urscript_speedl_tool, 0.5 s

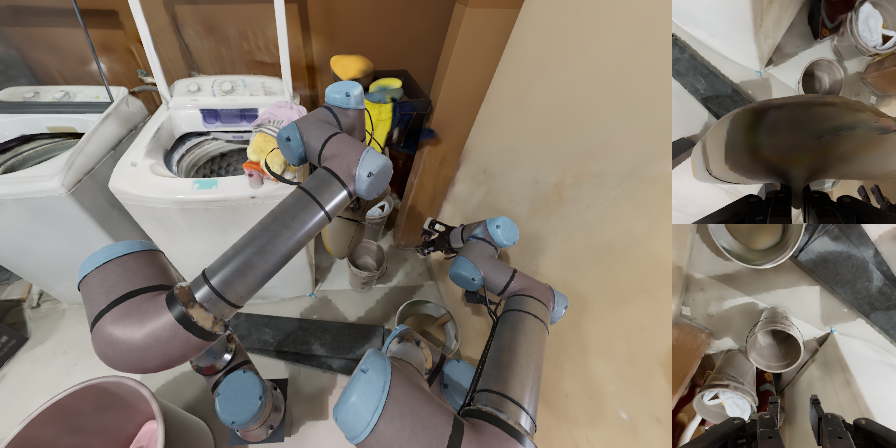R 307 702 546, -31 81 49, -86 -2 -52, 29. L 61 492 526, 14 99 3, 82 -13 56, 10. Camera 1420, 1 73 68, 100 -1 0

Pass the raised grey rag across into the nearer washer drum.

speedl(in_tool([0.118, -0.064, 0.129, 0.05, 0.35, 0.10]), a=5) # right
rq_move(110) # right
speedl(in_tool([0.090, -0.203, -0.193, -0.26, 0.17, 0.04]), a=5) # left
rq_move(255) # left
